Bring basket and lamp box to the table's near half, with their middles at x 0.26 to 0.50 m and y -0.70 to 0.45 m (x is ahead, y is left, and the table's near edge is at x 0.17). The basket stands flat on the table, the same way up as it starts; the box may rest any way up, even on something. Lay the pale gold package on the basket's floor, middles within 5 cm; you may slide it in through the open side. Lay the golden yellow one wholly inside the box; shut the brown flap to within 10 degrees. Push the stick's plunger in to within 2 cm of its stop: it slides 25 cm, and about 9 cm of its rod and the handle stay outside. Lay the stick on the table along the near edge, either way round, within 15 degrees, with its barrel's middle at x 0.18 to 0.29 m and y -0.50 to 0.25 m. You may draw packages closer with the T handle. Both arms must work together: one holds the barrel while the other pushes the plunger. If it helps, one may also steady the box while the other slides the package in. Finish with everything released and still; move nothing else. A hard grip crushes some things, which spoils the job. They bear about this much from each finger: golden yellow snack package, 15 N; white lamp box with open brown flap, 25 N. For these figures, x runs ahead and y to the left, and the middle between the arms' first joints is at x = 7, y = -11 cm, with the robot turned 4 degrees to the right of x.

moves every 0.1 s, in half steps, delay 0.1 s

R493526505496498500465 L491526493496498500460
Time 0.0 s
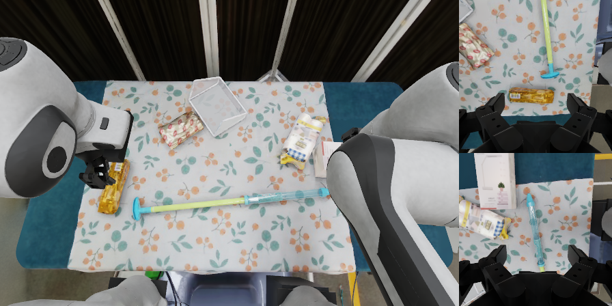C568 R561634293499600501493501400085e551550175 L432635300498600499494499400085e427550183

R485552511491494499465 L479550485491496499460
R480570519487492501468 L471568484489496500460
R481564521489494500478 L471562488491498499460
R485556517489494500487 L475558487491496499464
R482558514489494500500 L473560488491496499474
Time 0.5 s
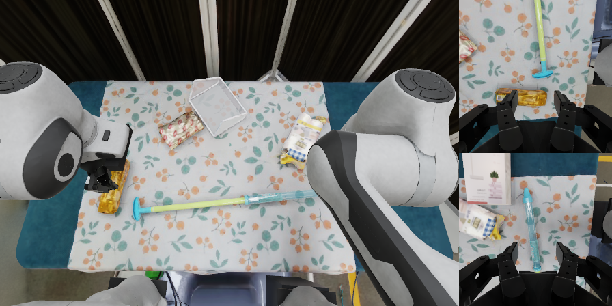C568 R557647296499600493498493400052e552545188 L427648296498600491498491400045e428548188

R481562517489494500500 L473562488489496500485
R482562519489494500500 L475560487489496500495
R481560517489494500500 L473558488491498499500
R482560519489494500500 L472560486491498499500
R484556518489494500500 L475556487491496499500
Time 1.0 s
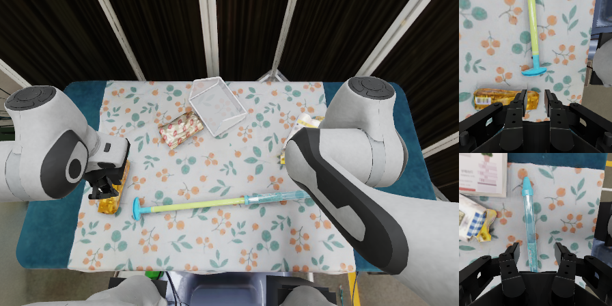C568 R553664299500598482504482402050e553542206 L420664292499598481501481402025e428544198

R487546514491494499500 L479548491493498499500
R489536511493496499500 L484536494496498500500
R494518507 L490520496
R496516506497498499500 L492516497498500501500
R496516506 L492516497496500502500
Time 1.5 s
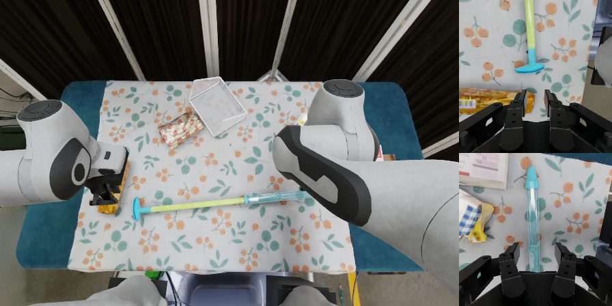C568 R550673301501597476507476403050e553542220 L416673289501597476503476403025e427542207

R493522505496496500500 L490522496
R494520507 L490518498497498499500
R496514506 L493512499
R498512505497498499500 L493512499
R496514502 L495514498498500501500
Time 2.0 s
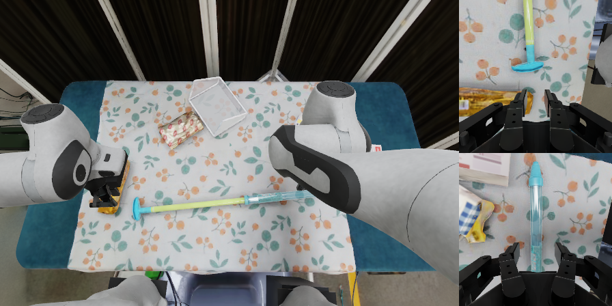C568 R549677302502597474509474404050e553543225 L414677288501596474504474404025e427542212

R495514504 L494514496
R497508503 L496508500
L496502502
hold
hold
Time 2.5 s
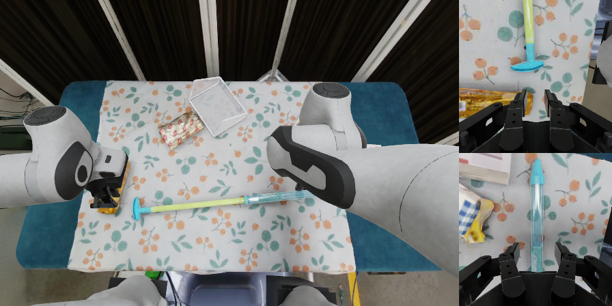C568 R548679303502596473509473404050e552543228 L414679288501596473504473404025e427542214

R489524494
R480548484
R475564478
R478560479
R487552484
R493552483
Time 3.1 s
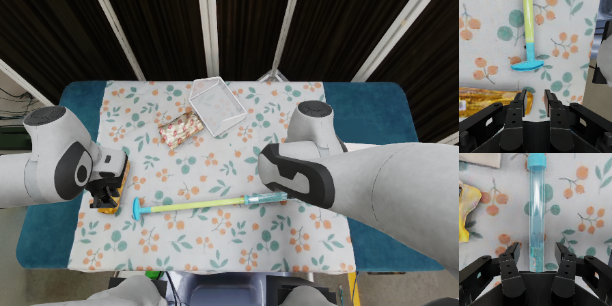C568 R544691299503596473509473404050e551545235 L413679288501596473504473404025e427542214

R499544487
R501534491
R502522495
R502520495
R501512497
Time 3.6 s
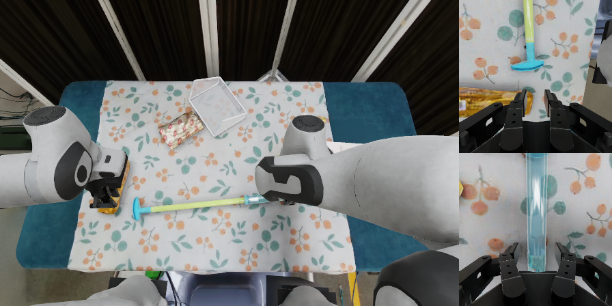C568 R543701296502596473509473404050e551547242 L413679288501596473504473404025e427542214

R502504499
R502500499499500498460 L500526500
R502498499499500498460 L500550500
R502498499498500501460 L499566498
R500498500498500501463 L498558501
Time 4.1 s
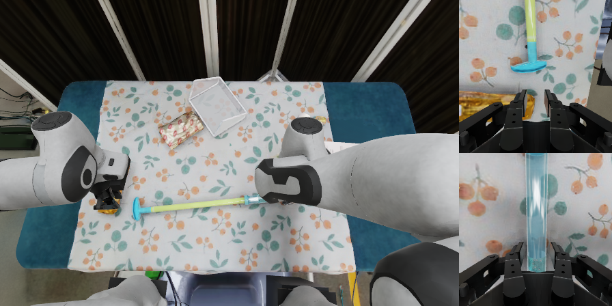C568 R543702296503596473509473404033e551548243 L413686287501596472504472404025e426542220

R502500499500500500472 L499528503
R500500500500500500475 L501526502
R500500500500500500475 L501526502
R500500500500500500475 L500528500
R503492497 L502524499
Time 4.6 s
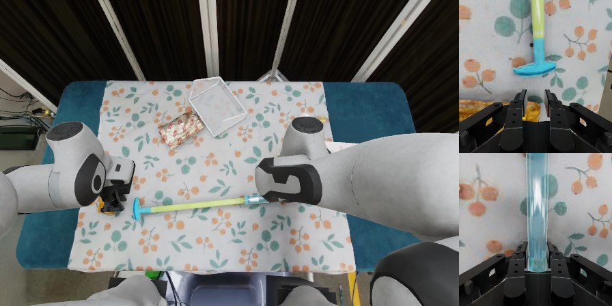C568 R543702296502596473509472404025e551548243 L413695287500596472504472404025e425543231

R505486496500502500490 L501516502
R507482495 L503518501
R504490498 L503512501
R505498496500504500490 L503508503
R508500494 L503510503
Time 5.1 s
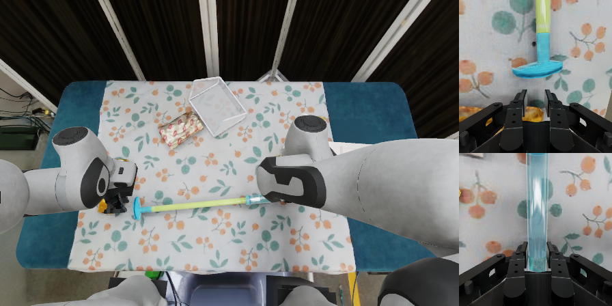C568 R544699295502596473508472404025e551547240 L413700287500596473504473404025e425544237

R510500493501504502490 L503516501
R510498493501504502490 L503516501
R507498495 L503508503
L503502503
hold
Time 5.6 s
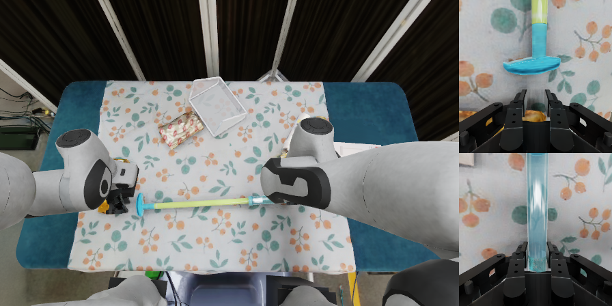C568 R546700293501596472505472404025e552547239 L413702287500596473504473404025e425545241

hold
hold
hold
hold
hold
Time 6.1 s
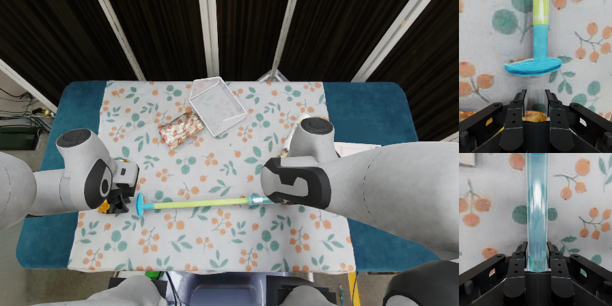C568 R546699294501596472505472404025e552547239 L413702288500596473504473404025e425545241

R480500498 L524500501497500499500
R460500497 L551500502
R445500497 L567500504
R449500498 L562500504
R452500499 L559500501
R452502499 L562500502
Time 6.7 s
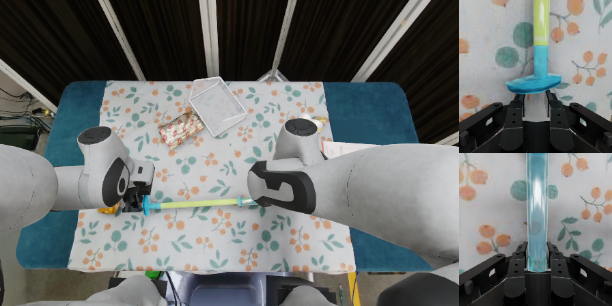C568 R536699293501596473505473404025e549547239 L426702288501596472504471404025e428545241

R448502500 L564500501
R450502499 L560500503
R450500499 L558500504
R450502499 L558502504
R448502500 L546502502
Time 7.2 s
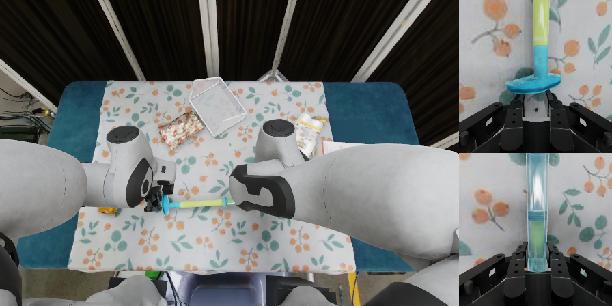C568 R524699292501596473505473404025e546547240 L441702289501596472504472404025e432545242

R447502498 L535500500
R468500501 L527500502
R490500502 L529500501
R503502503 L518500501
L506500500
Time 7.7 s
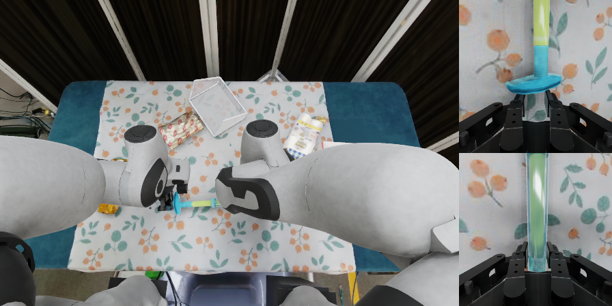C568 R516699292501596473505473404025e544548241 L450702289501596472504472404025e434545241

L487472499
L476446499
L469432498
L478458494
L489474494
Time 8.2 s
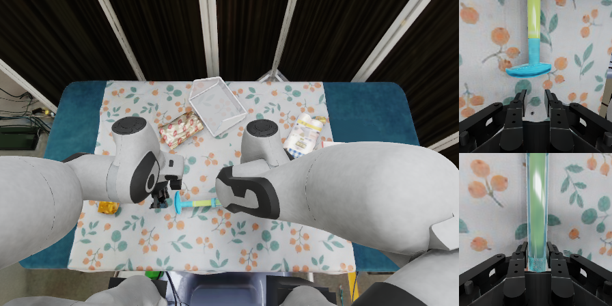C568 R516699292501596472505472404025e544548241 L447692289501596472504472404025e432543231

L493474499
L489464500
L489468500
L490480498
L493484499
